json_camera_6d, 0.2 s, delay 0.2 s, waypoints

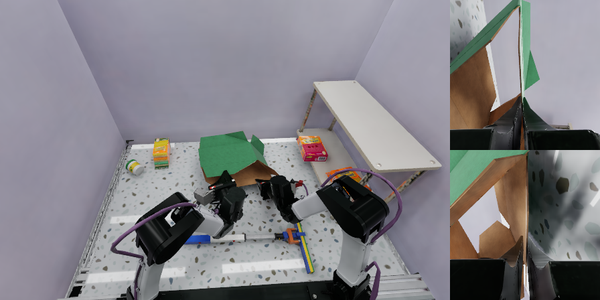R 150 140 917, -16 -34 93, 8 93 35, 3. L 0 94 825, -36 -63 69, -1 -73 -68, 3. Camera 812, 0 -69 -73
{"right": {"position": [0.150, 0.140, 0.917], "rotation": [0.984, -0.134, 0.119, 0.084, 0.932, 0.352], "gripper": 0.003}, "left": {"position": [0.000, 0.094, 0.825], "rotation": [-0.935, 0.246, -0.256, -0.007, -0.733, -0.680], "gripper": 0.003}}

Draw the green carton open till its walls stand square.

{"right": {"position": [0.141, 0.149, 0.927], "rotation": [0.986, -0.123, 0.110, 0.078, 0.936, 0.344], "gripper": 0.000}, "left": {"position": [0.032, 0.085, 0.824], "rotation": [-0.938, 0.252, -0.240, -0.004, -0.698, -0.717], "gripper": 0.000}}
